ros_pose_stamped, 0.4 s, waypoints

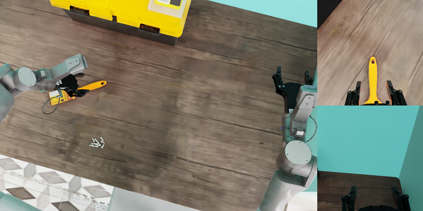R 576 -238 255, 95 12 -27, 12 -99 0, 70. L 430 372 75, 31 -46 -83, -83 -56 0, 50. Camera 167 43 1325, 20 5 -98, 26 -97 0
right_pose: {position: {x: 0.5759, y: -0.2379, z: 0.2553}, orientation: {x: -0.797, y: -0.049, z: -0.601, w: 0.036}}
right_gripper: {position: 0.0702}
left_pose: {position: {x: 0.4297, y: 0.3722, z: 0.0751}, orientation: {x: 0.846, y: -0.446, z: 0.258, w: 0.138}}
left_gripper: {position: 0.0502}

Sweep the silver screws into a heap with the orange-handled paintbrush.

left_pose: {position: {x: 0.4299, y: 0.3738, z: 0.0862}, orientation: {x: 0.843, y: -0.441, z: 0.273, w: 0.142}}
left_gripper: {position: 0.0504}
